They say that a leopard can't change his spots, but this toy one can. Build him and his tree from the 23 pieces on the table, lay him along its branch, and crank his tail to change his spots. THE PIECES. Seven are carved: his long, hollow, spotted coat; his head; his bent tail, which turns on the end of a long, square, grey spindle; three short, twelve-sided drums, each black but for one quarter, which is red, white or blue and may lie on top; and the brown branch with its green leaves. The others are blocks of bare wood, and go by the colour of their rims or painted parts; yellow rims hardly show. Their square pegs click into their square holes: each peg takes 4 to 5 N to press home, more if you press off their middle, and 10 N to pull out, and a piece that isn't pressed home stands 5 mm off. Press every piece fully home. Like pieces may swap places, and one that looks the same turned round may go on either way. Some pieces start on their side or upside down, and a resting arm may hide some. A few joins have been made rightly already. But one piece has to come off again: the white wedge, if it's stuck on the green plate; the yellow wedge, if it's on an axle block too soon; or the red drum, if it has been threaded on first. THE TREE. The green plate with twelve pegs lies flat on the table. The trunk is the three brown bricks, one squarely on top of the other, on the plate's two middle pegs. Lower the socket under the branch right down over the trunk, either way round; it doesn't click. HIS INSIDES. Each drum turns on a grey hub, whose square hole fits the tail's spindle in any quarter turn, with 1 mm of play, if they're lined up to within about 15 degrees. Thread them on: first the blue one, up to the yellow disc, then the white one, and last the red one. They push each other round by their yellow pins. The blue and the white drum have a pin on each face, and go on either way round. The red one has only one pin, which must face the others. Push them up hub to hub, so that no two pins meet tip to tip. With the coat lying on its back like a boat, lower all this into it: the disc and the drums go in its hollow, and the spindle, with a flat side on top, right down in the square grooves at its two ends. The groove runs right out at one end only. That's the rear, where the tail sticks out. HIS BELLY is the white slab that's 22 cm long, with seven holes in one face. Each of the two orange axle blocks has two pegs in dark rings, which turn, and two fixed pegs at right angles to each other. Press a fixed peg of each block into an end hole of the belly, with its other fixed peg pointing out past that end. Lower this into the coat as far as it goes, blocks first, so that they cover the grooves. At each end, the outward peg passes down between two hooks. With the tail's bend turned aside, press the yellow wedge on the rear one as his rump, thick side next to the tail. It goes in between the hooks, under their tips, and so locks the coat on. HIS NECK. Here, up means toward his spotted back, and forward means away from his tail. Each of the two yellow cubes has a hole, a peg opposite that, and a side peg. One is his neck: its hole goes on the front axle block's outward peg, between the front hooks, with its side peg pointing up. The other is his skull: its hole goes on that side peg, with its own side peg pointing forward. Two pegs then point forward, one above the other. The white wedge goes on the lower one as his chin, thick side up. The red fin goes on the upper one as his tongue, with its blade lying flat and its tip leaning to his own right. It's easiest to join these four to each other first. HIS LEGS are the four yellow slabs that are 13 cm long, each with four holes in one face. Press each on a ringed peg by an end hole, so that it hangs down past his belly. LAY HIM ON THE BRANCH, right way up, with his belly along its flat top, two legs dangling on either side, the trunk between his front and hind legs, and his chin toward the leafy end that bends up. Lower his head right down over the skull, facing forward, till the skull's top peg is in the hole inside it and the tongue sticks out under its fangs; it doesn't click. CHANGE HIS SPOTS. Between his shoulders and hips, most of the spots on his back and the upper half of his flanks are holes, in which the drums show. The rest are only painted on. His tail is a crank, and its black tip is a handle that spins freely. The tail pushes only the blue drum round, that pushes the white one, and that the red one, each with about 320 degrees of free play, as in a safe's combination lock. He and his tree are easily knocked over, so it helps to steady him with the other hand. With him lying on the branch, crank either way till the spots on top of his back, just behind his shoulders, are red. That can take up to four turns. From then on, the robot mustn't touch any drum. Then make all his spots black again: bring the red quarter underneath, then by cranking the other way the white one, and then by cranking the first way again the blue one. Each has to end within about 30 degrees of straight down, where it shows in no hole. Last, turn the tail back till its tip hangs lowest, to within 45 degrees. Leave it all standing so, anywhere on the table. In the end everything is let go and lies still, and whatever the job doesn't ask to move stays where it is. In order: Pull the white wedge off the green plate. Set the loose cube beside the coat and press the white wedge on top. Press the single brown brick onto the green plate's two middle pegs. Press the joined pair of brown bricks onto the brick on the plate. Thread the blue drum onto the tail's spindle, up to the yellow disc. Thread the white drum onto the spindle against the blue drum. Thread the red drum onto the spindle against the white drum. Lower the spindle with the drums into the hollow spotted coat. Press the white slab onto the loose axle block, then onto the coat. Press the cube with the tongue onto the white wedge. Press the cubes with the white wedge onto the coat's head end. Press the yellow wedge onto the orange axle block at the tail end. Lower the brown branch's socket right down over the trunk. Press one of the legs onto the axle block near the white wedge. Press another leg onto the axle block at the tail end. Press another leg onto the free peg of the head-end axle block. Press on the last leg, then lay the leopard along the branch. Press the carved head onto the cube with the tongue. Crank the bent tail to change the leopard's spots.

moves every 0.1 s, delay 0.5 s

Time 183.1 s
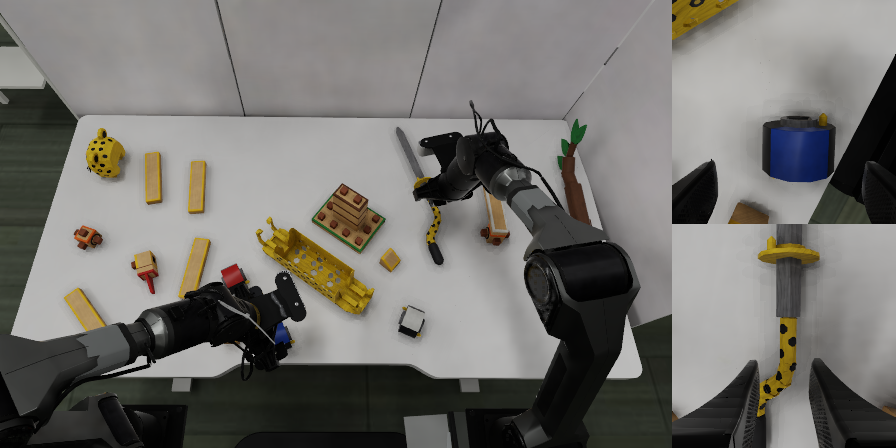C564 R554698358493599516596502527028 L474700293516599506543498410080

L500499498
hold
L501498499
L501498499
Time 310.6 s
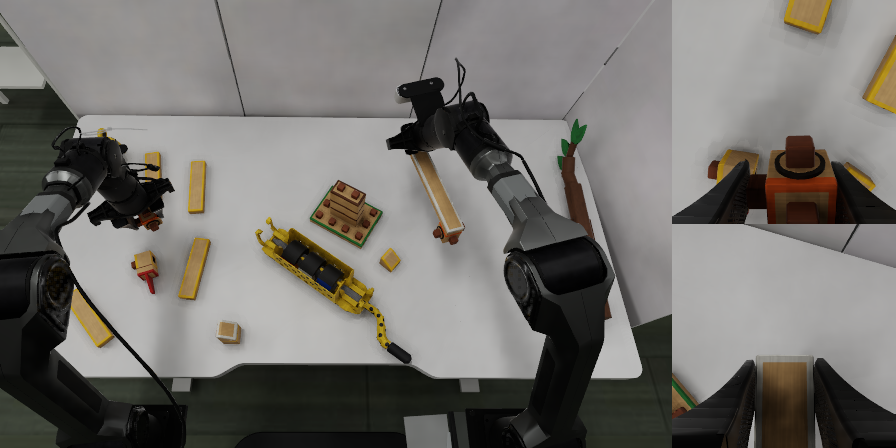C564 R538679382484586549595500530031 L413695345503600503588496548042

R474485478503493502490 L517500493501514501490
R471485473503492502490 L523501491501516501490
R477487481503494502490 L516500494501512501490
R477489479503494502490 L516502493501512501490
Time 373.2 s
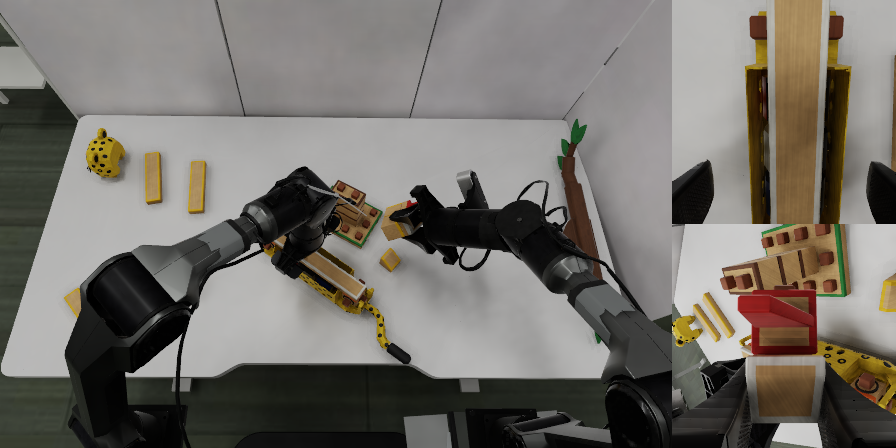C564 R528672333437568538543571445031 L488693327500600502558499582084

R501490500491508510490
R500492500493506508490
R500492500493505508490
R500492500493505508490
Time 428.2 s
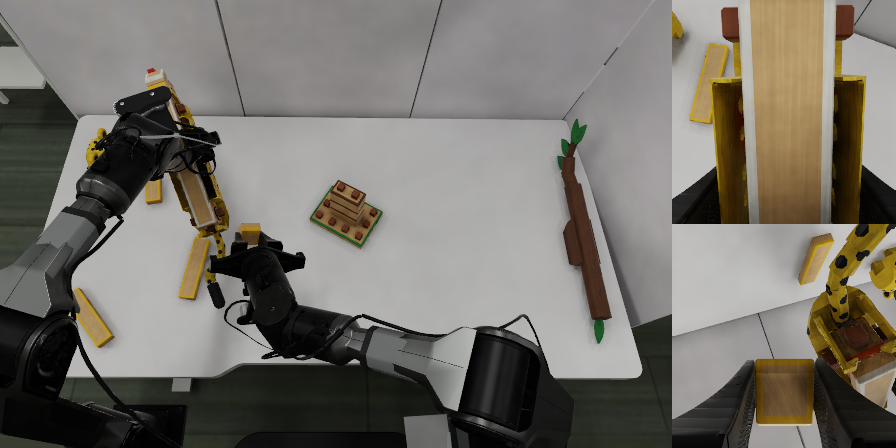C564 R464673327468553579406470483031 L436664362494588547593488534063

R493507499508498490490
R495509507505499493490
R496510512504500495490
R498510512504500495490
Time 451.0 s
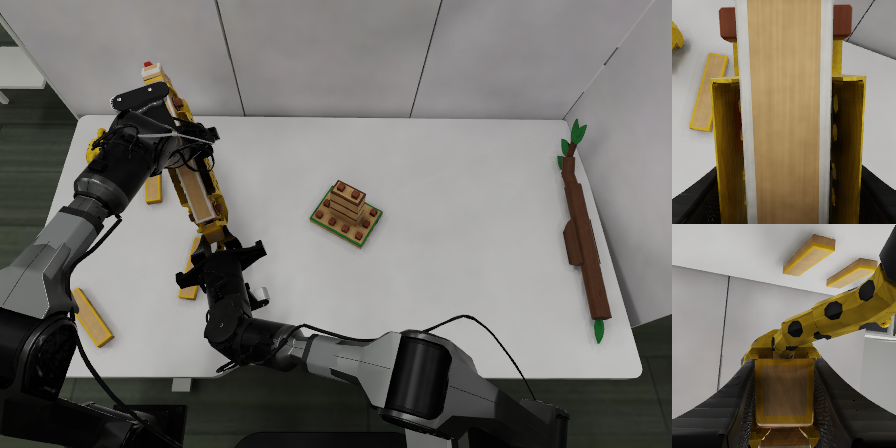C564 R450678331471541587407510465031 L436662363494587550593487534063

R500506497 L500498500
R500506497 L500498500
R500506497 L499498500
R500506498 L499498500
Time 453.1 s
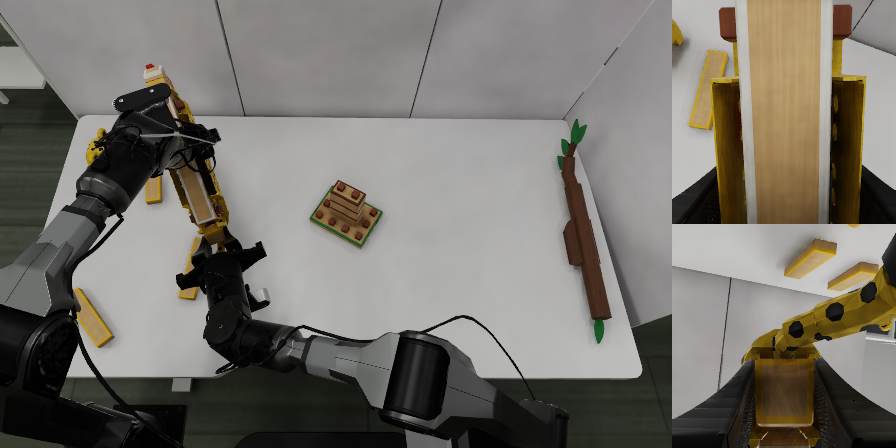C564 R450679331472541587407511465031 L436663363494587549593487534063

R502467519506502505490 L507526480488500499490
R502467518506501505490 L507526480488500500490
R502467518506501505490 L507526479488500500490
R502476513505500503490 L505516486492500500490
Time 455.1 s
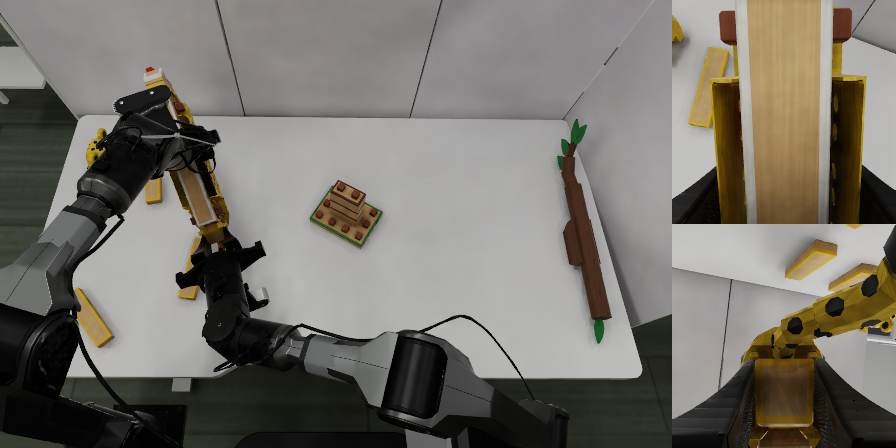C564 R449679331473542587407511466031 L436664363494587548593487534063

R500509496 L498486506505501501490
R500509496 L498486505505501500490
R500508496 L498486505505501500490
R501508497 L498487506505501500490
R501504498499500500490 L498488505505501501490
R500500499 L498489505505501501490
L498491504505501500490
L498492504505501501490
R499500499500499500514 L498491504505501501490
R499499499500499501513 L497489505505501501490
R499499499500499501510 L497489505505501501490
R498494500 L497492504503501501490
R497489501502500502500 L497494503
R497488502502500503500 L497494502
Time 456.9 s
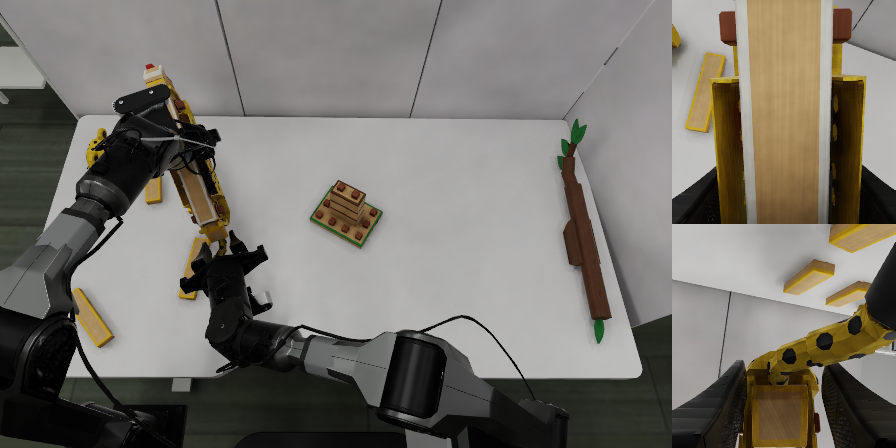C564 R450683330473545585407512464042 L437663363495586551593486534063

R511440506502506514500 L496496502
R515437513502507515508 L497496502
R517439515502507515508 L497496502
R519440516502507514500 L497496502
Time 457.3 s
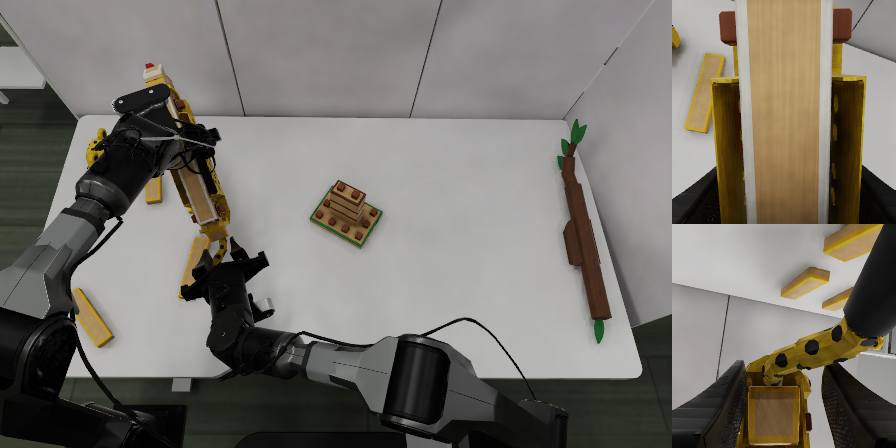C564 R451683326472546584408513463044 L437663363495586551593486534063

R515453513502506511500 L496496502
R518456516501507512508 L496496502
R522455519500508513508 L497496502
R527450523500510515500 L497496502
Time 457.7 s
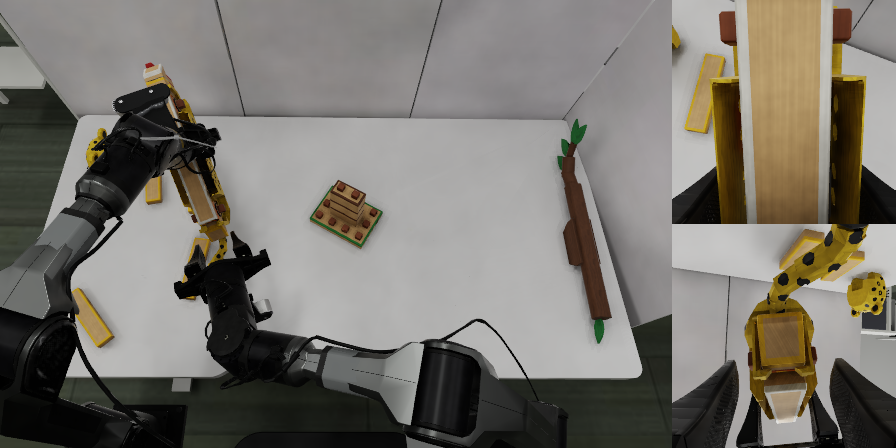C564 R453670325470543585406503466054 L437663363495586551593486534063

R522458518500508512500 L497496502
R526466520499509511509 L496496502
R531471524497510511509 L496496502
R537472529496512513500 L497496501
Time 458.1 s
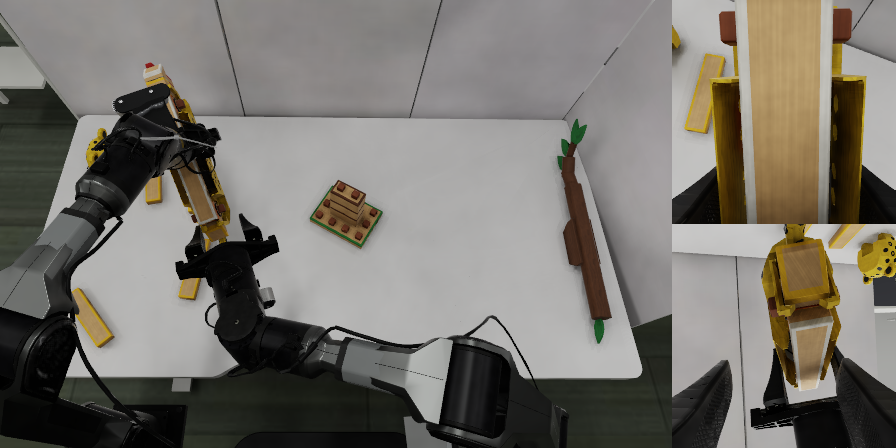C564 R456660327470541586405495469059 L437663363495586551593486534063

R540479531495513513507 L498496501
R540486530494513512507 L498496501
R539490528493513511500 L498496501
R539492526493513511500 L497496502
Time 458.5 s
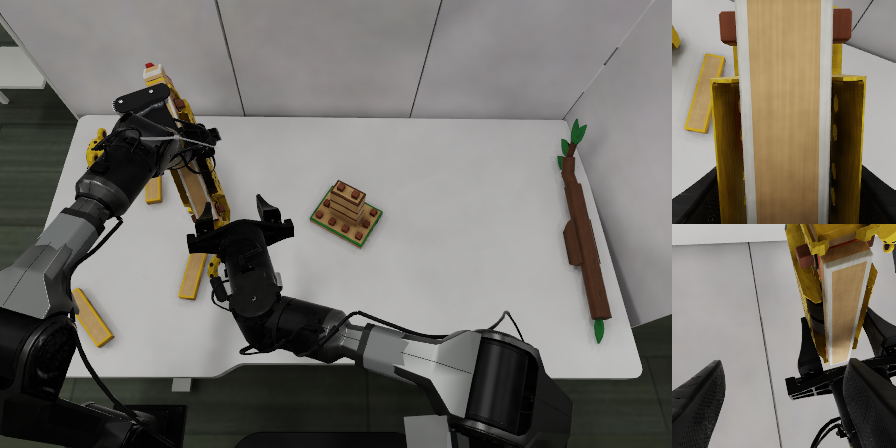C564 R462652332472540587404484477068 L437663363495586551593486534063

R539492525494513511500 L497496502
R538492524495512511500 L498496501
R538492523495513512500 L499496501
R540492522494513513500 L498497501
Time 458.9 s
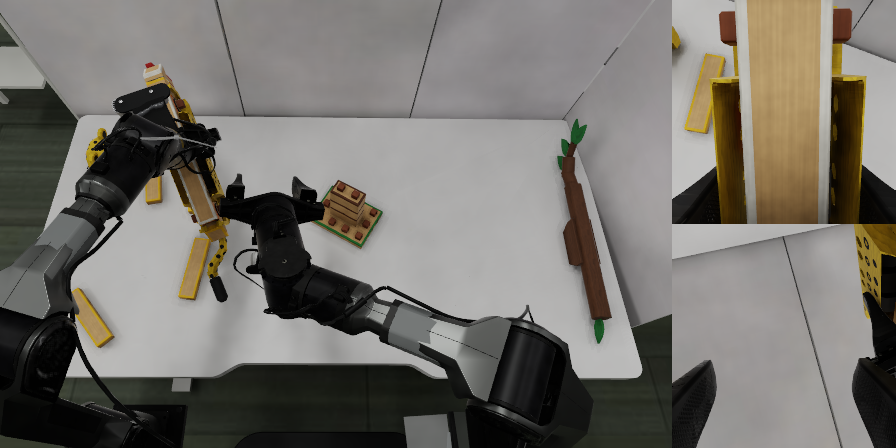C564 R476650342482546587404473495078 L437663363495586551593486534063

R537491519495512512500 L498497501
R538491518496513512500 L498497501
R540492518496514513500 L498497501
R536491516497513512500 L498497501
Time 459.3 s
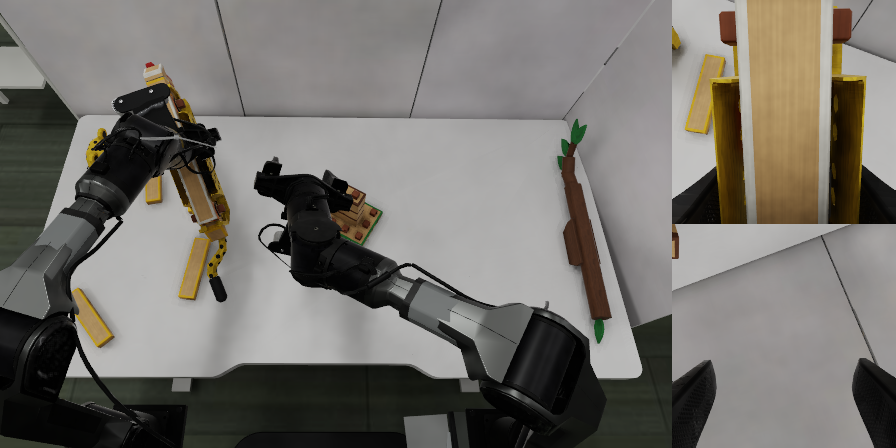C564 R489653349491553584407466511078 L437663363495586551593486533063

R538491515497513513500 L499497501
R539491514497514513500 L499498501
R534490512498512512500 L499498501
R536490512498513513500
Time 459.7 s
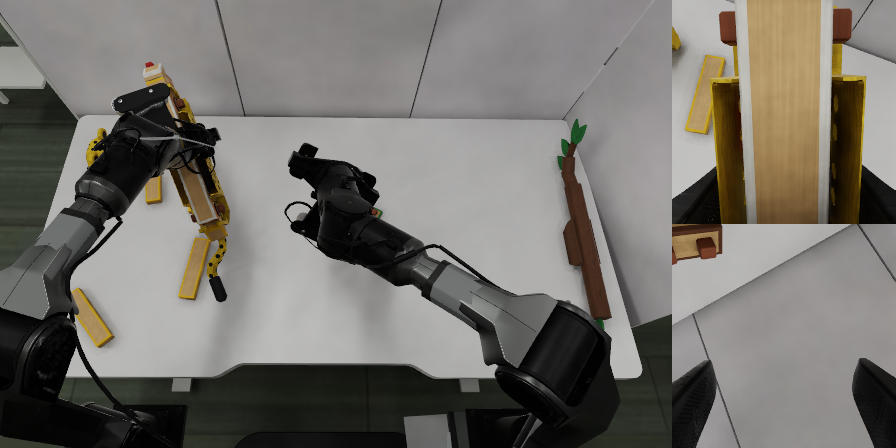C564 R501656355497560580413459527078 L437662363495586551593486533063

R539491512498515514500
R533489510499513512500
R535489509499514512500
R538490508499515514500
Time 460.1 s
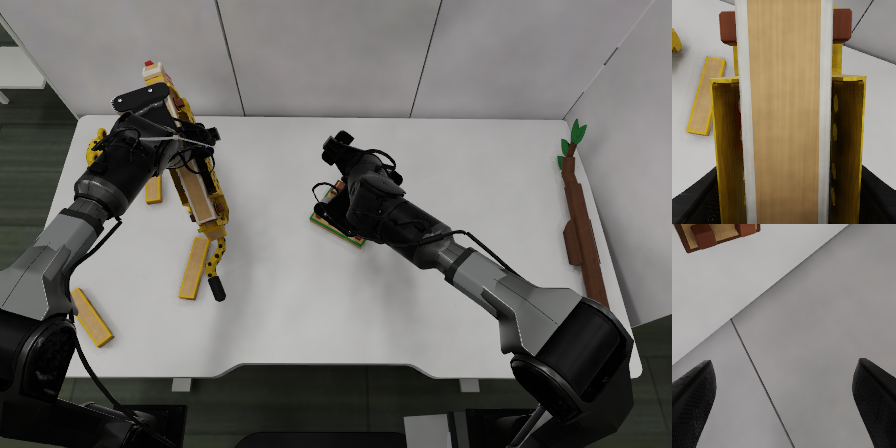C564 R513659358502566575423453543078 L436662363495586551593486533063

R532489507500512512500
R535489506500513513500
R537489506500515514500
R530488505501513512500
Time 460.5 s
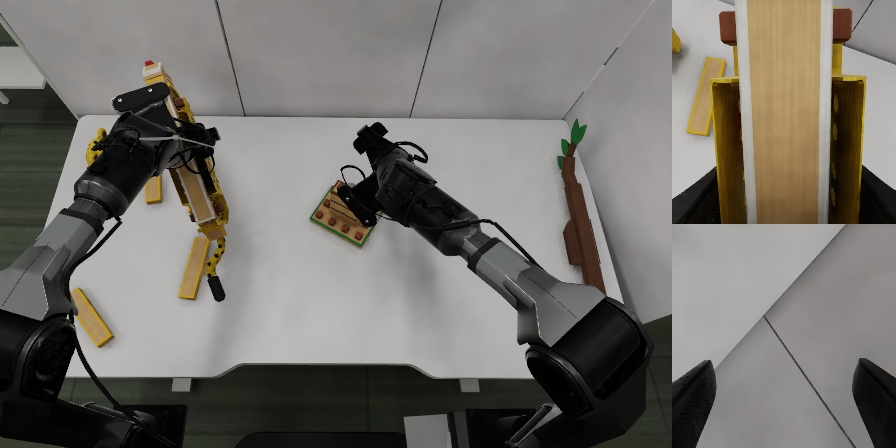C564 R525661361506570571435449556078 L436662364495586551593486533063

R533488505501514512500
R537489504501516514500
R529487504502512511500
R531487503502514512500
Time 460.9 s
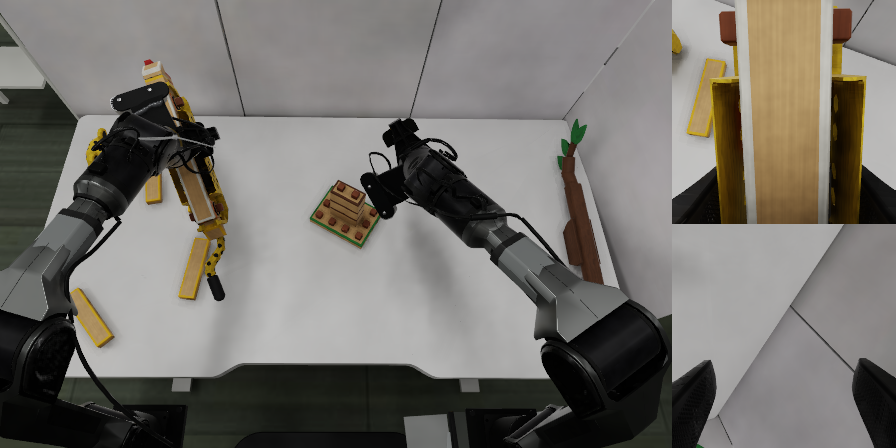C564 R536663362507574566450445567078 L436662364495585552594486533063

R535487502502516513500
R542488500502519516500
R544488499503520517500
R543488499504520517500
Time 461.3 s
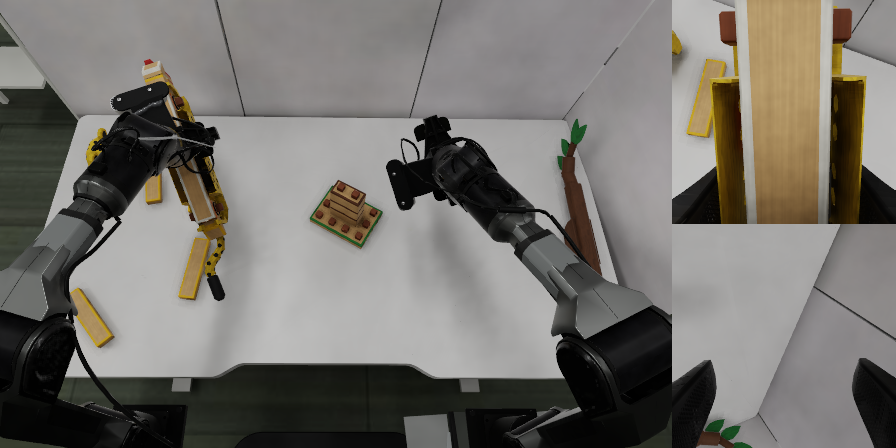C564 R545664362508577563466443575078 L436662364495585552594486533063

R542487498504520516500
R541486497505520516500
R541486496505521516500
R540485495506521516500
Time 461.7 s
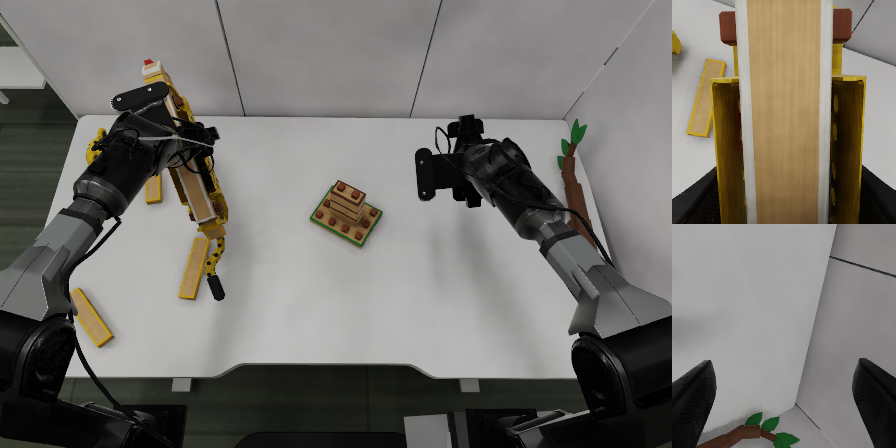C564 R558665361509580559490442581078 L436662364495585552594486533063

R540485495506521515500
R540484494507521515500
R540484493507521514500
R539484492508521514500
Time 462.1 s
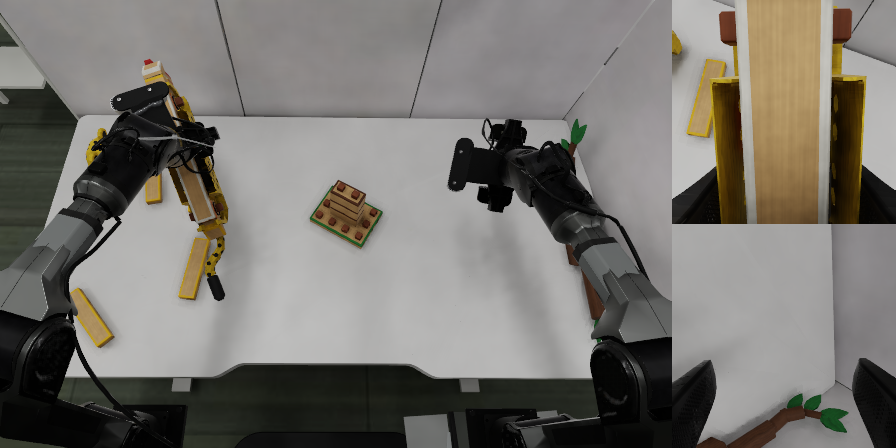C564 R571666358508582557518443580078 L436662364495585552594486533063

R538484491508521514500
R538483490508521514500
R538483489509521513500
R537483488509521513500
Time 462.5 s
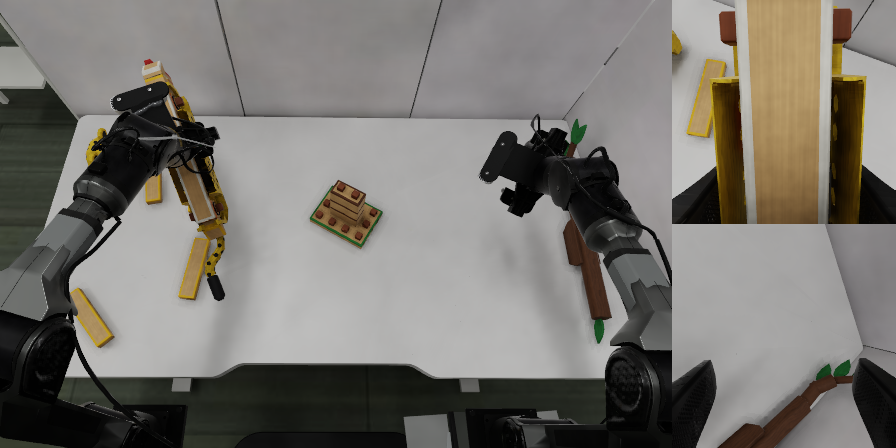C564 R583666355508582556545447572078 L436662364495585552594486533063

R537483488510521512500
R535485488509521511500
R531487489508519510500
R526489491507516508500
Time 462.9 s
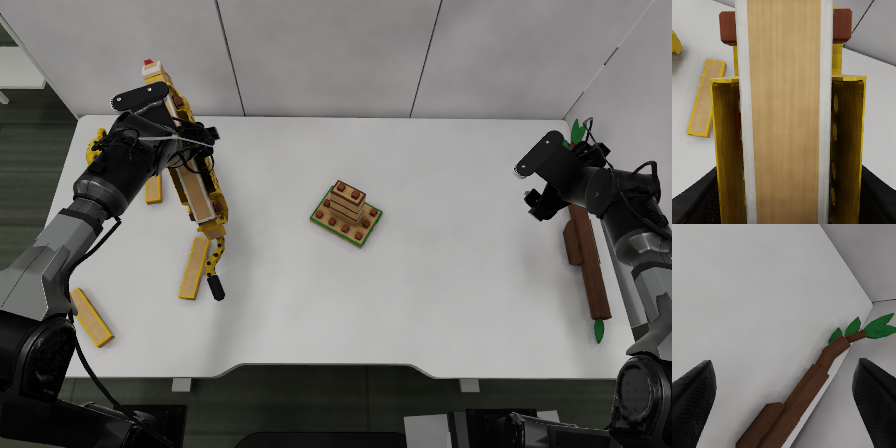C564 R595665351508581558567453557078 L436662364495585552594486533063

R522491493506512506500
R518491495505510504500
R515491496505508503500
R513491497504507502500
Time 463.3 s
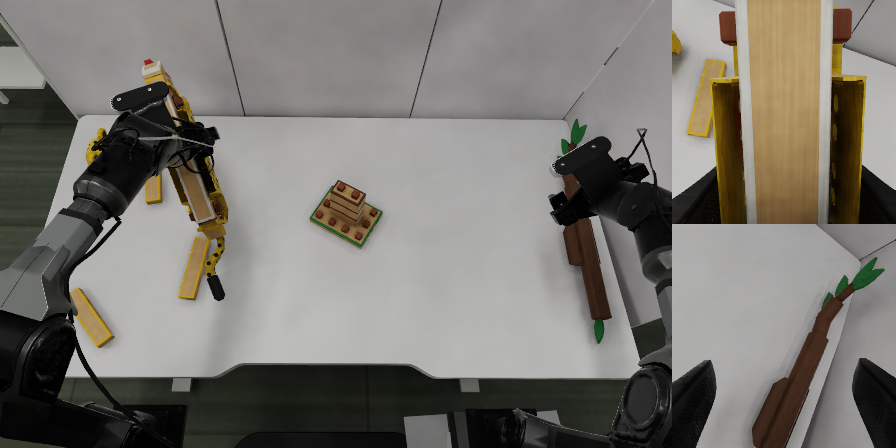C564 R604664347510579560583460540078 L436662364495585552594486533063

R513491497504507502500
R513491497504507501500
R512492497504506502500
R511492498504506501500
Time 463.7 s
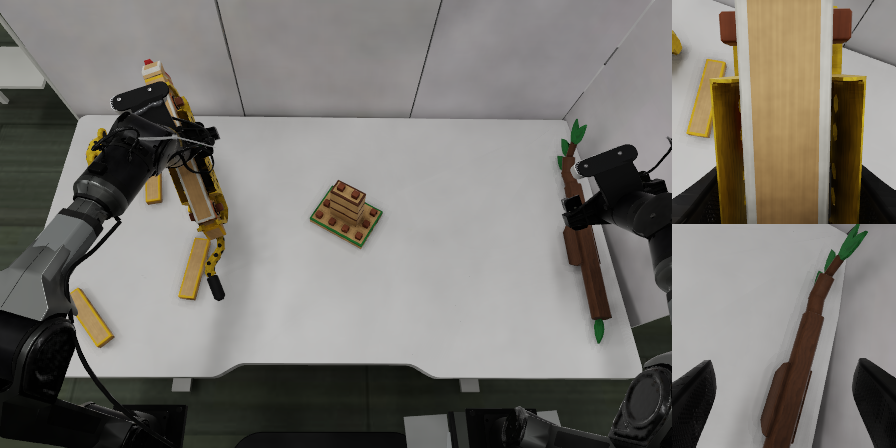C564 R611666343511579560591468525078 L436662364495585552594486533063

R509490499504504500500
R507489500503503499500
R506489501503502498500
R506488501503502498500
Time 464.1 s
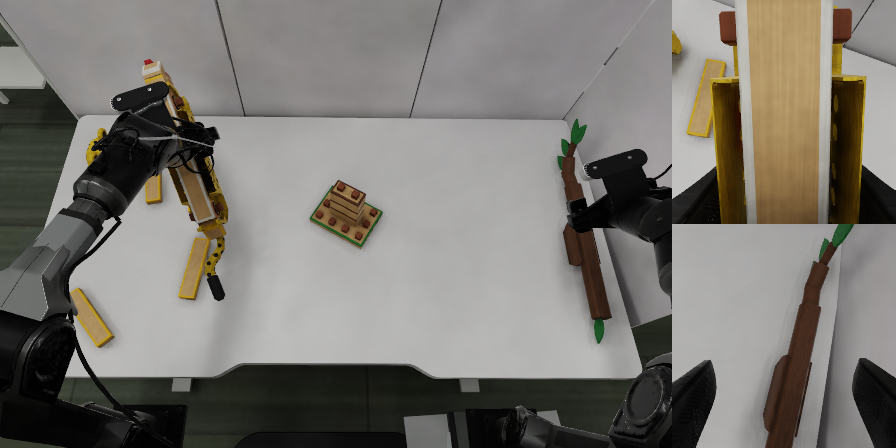C564 R613667342512579560594471520078 L436662364495585552594486533063

R506488501503501498500
R506488501503501498500
R506489501503501498500
R505488501503501498500
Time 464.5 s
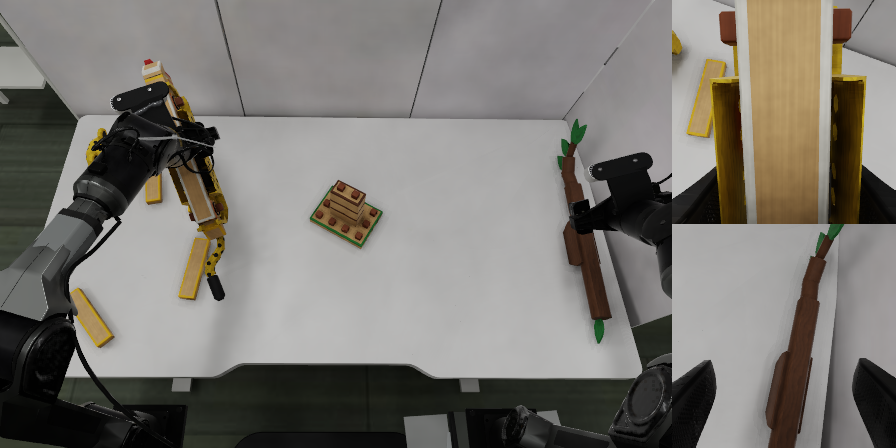C564 R614668341512579560595473516078 L436662364495585552594486533063

R505488501503501498500
R506489501503501497500
R505489501503501497500
R505489501503501498500
R505488501503501498500
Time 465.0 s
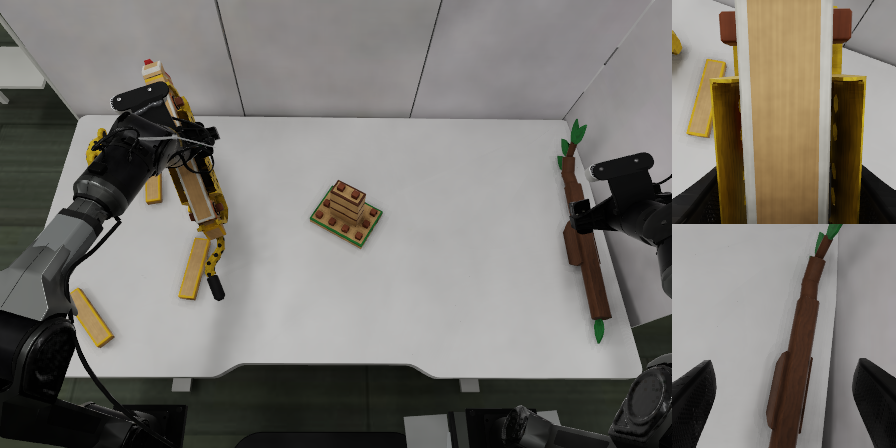C564 R614668341512579561595474516078 L436662364495585552594486533063

R505488501503501497500
R505488501503501497500
R505488501503501497500
R505488501503501497500
R505488501503501497500
R505488501503501497500
R505488501503501497500
R505488501503501497500
R505489501502501498500
R504492501
R503494501
R502496501
R502496501
R509508496499505504500
R516520490498510508500
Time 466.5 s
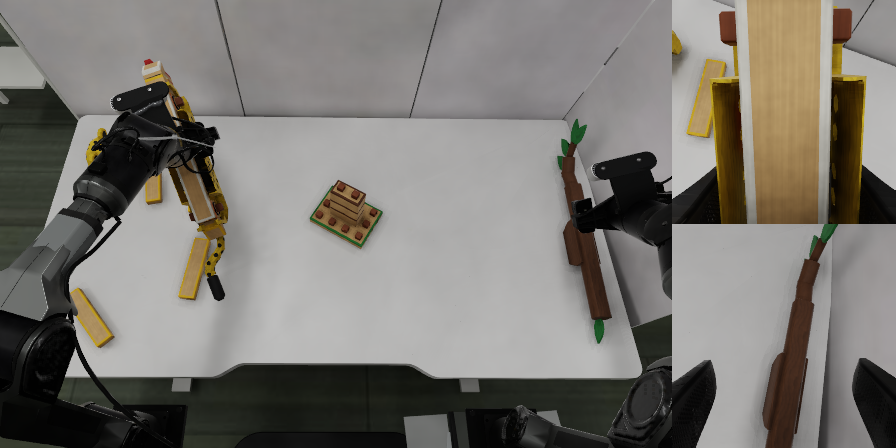C564 R615666341513578562595472515078 L436662364495585552594486533063

R517523490497510509500
R512533491495509510500
R509539492494508511500
R508545491492508511500
R506533493494506508500
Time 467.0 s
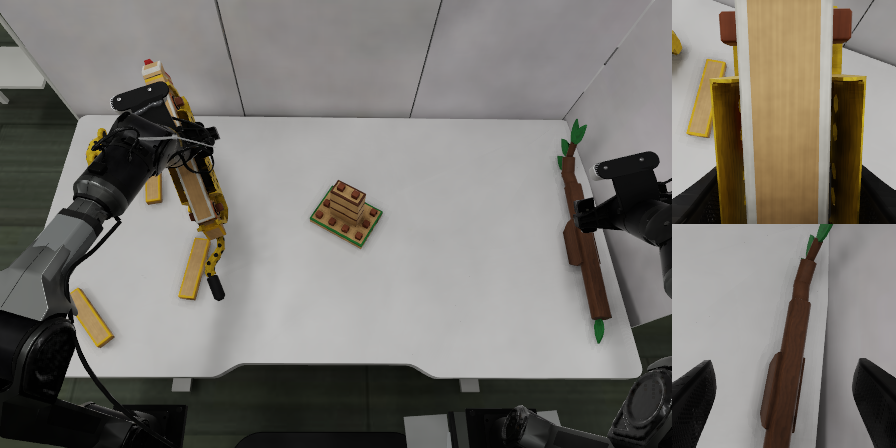C564 R616666341514578561595473512078 L436662364495585552594486533063

R506531496496505506500
R506530498497504506500
R507532499497504505500
R506529499497502504500
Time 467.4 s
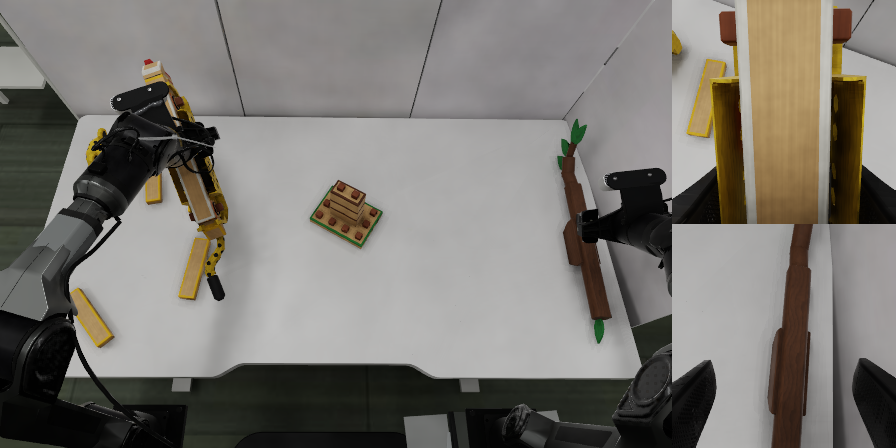C564 R620674338513581557598482505078 L436662364495585552594486533063

R504522499497502503500
R504518501498501502500
R504515502
R504514502
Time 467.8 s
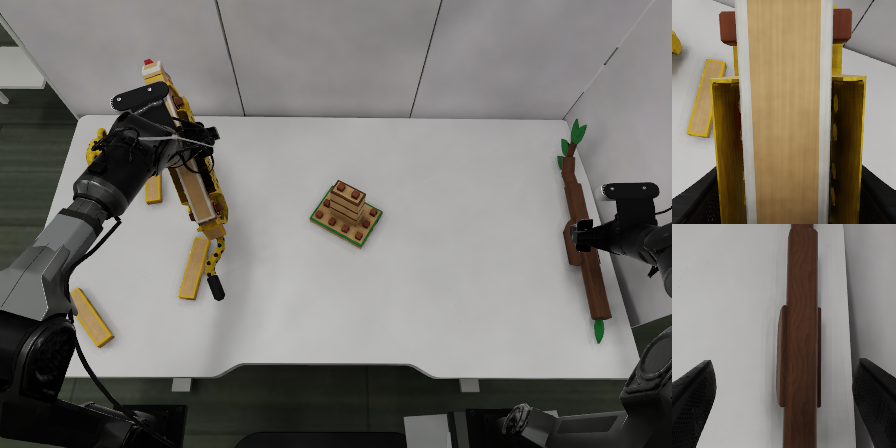C564 R622686336509585551600490498078 L436662364495585552594486533063

R504512502
R503511503
R503511503
R503511503
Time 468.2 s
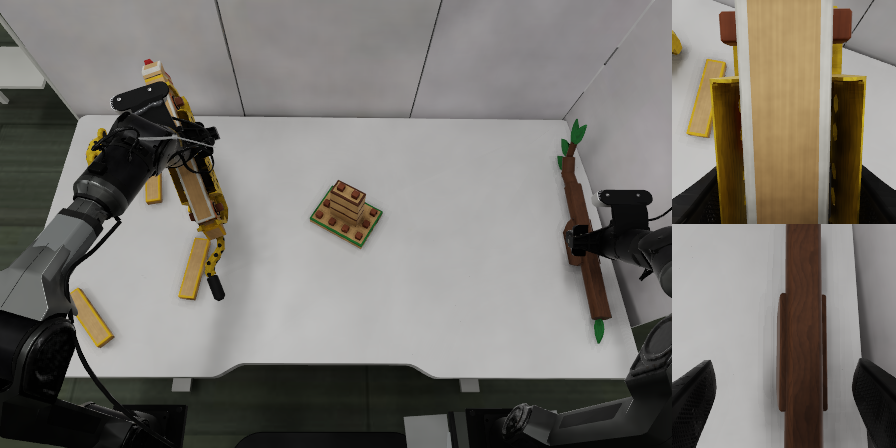C564 R623693336508587549600493497078 L436662364495585552594486533063

R503509502
R502505501
R502503501
R501502500
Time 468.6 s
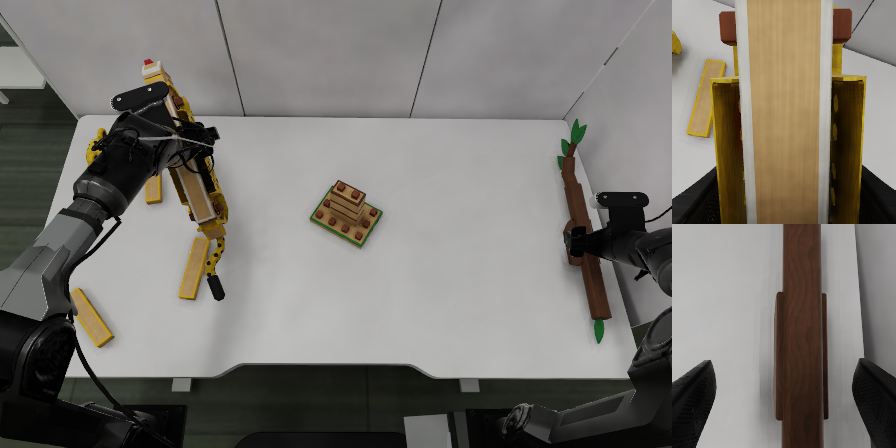C564 R624696337508587549600493497078 L436662364495585552594486533063

R501502500
R501502500
R501502500
R501503500
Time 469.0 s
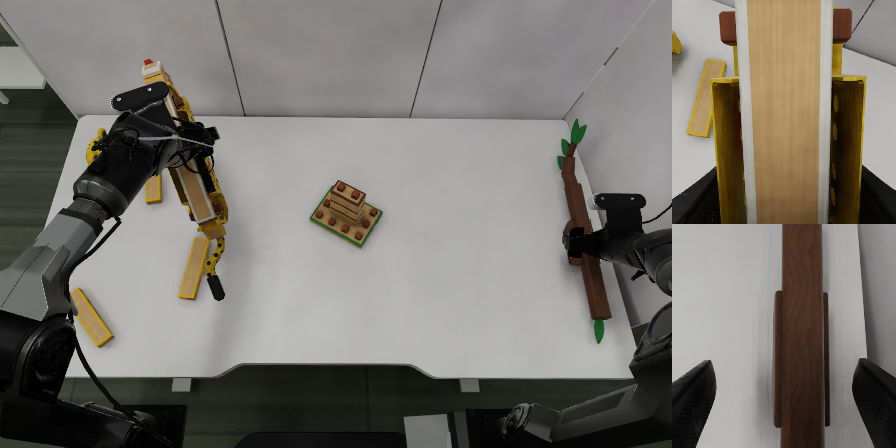C564 R625698337508587549600493497078 L436662364495585552594486533063

R501502501
R501502501
hold
hold
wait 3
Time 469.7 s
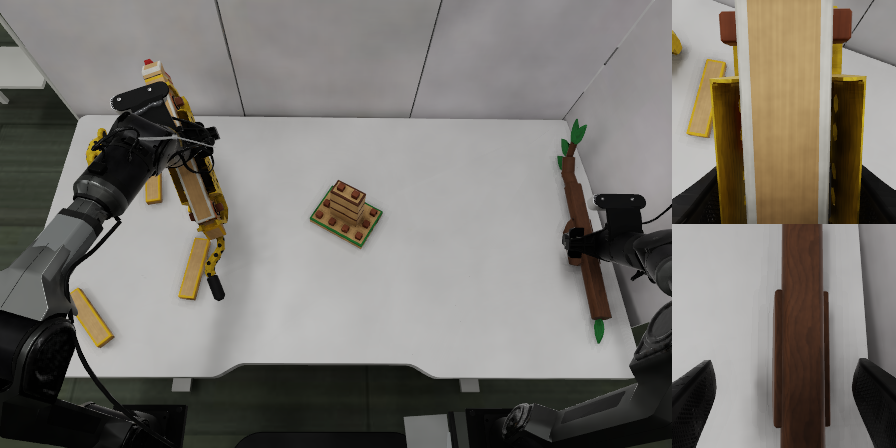C564 R625698337507587549600493497078 L436662364495585552594486533063

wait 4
R504507505500500502500
R508515510501500504500
R507513508501500503500
R504514508
R503513509500500502500
R504513510
R502510508
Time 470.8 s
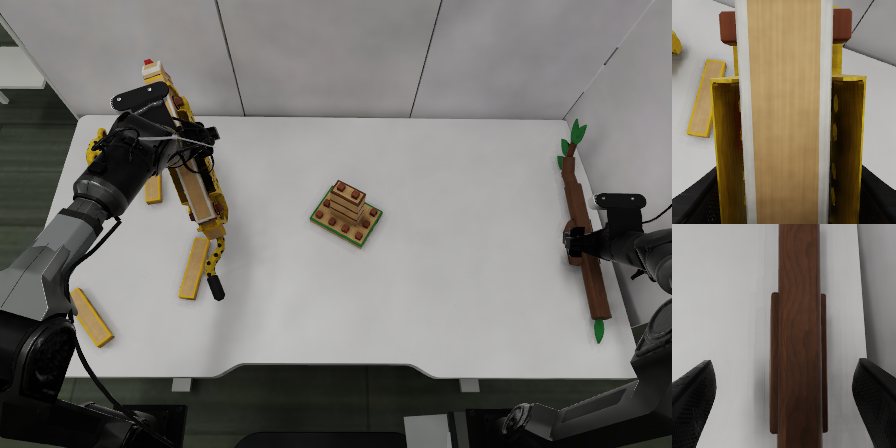C564 R626700338507587549600494496078 L436662364495585552594486533063

R501509506501500500492
R500508506501500500492
R500507506
R499505505
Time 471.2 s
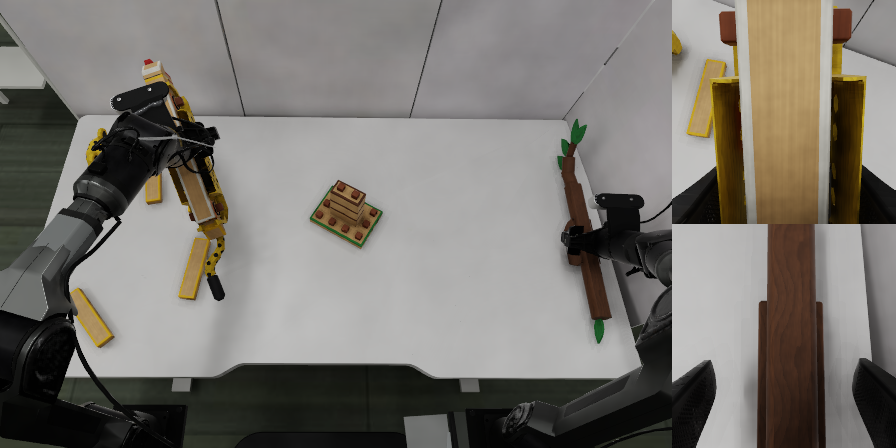C564 R628705341504587549600498496078 L436662364495585552594486533063

R499504505500499500495
R498505505500499500495
R498506505
R498504504500499500460
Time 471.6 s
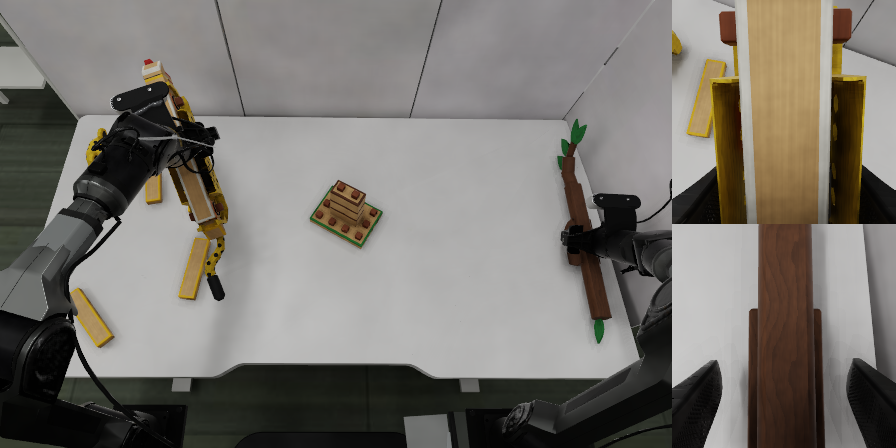C564 R629708343504587550600498495071 L436662364495585552594486533063

R498502503500499500460
R497500502500499500460
R497500502500499500460
R498500502500500500460
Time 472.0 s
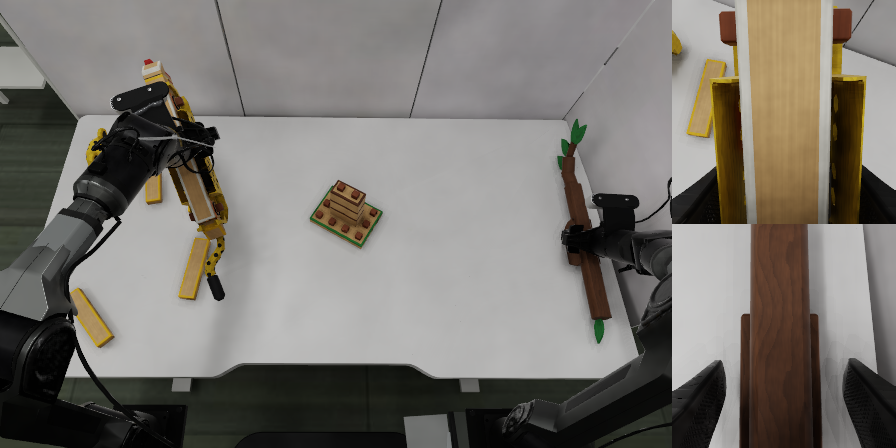C564 R630710344504587550600498495067 L436662364495585552594486533063

R498500501500500500460
R498500501
R498500501
R498500501
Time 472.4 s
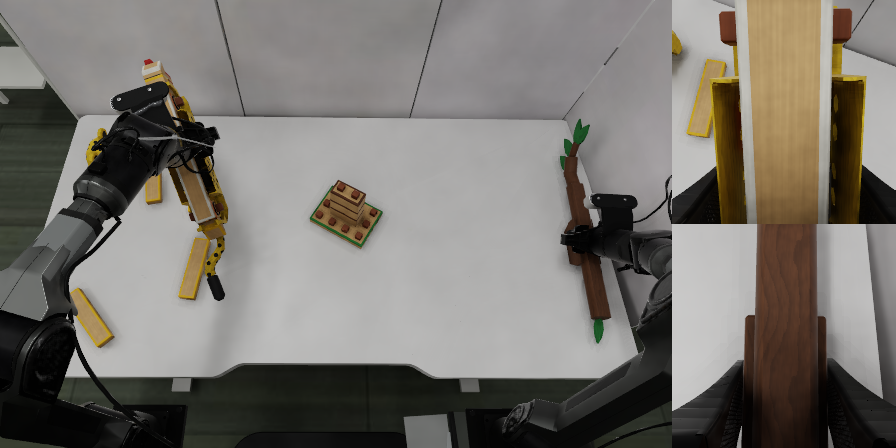C564 R630711344504587550600498495041 L436662364495585552594486533063

R498500501
R498500501
R498500501
R498500501
R498500501
R498500501
R498500501
R498500501
R498500501
R498500501
R498500501
R498500501
R497490501
R496480500
R489462500
R483446500502498500490
R471438505502496500490
R463439509502493500490
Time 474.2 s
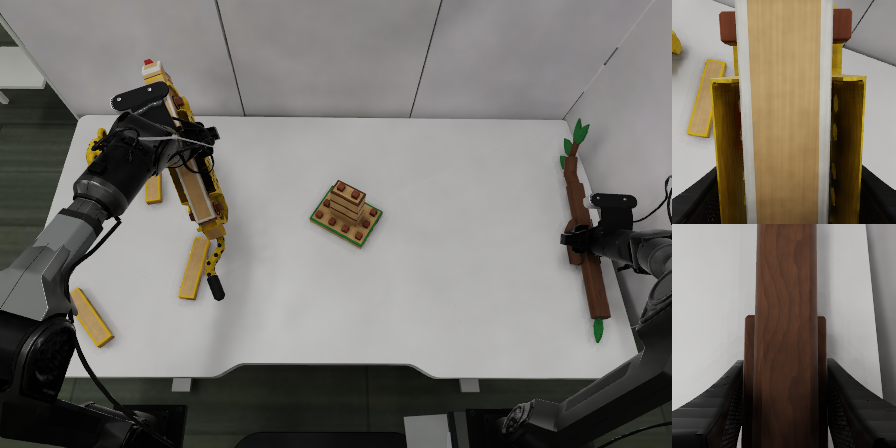C564 R630711345504587550600498495041 L436662364495585552594486533063

R455446513501490500490
R451452514501488500490
R453463513501488500490
R457470511501488499490
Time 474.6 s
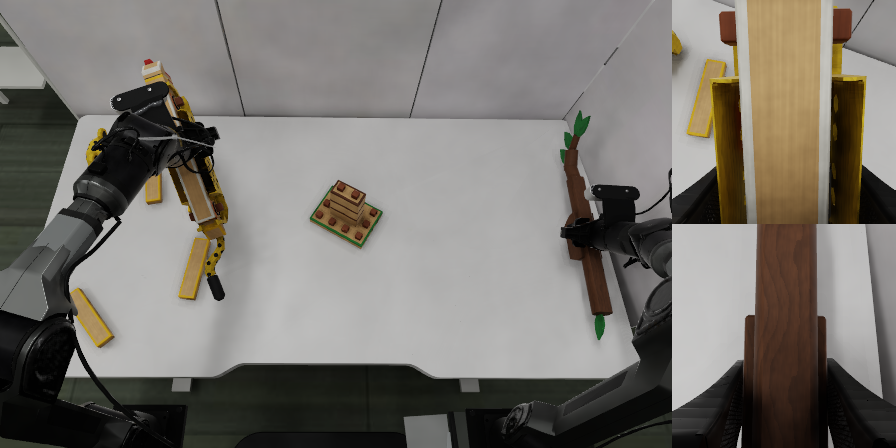C564 R627704344504587549600499494041 L436662364495585552594486533063

R461474511501488499490
R477480507501492499490
R477479505502492499490
R472478505502492499490
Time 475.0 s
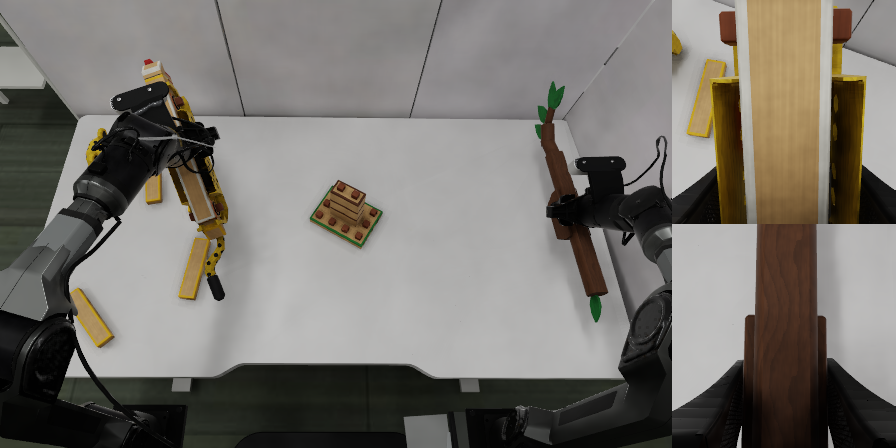C564 R610687350497587549600500507041 L436662364495585552594486533063

R466475506502490499490
R460474506502488499490
R460474504502488499490
R461474503502489500490
